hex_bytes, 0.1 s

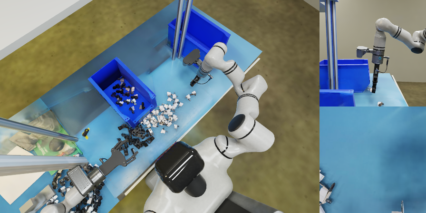R 209 825 432, -4 99 13, 74 -5 67, 32. L -124 665 46, 72 14 67, 68 0 -73, 61. Camera 907, 0 95 32, 100 0 0

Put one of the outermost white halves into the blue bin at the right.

7C68EC7637BD87A7F6FFF800800800800800800001
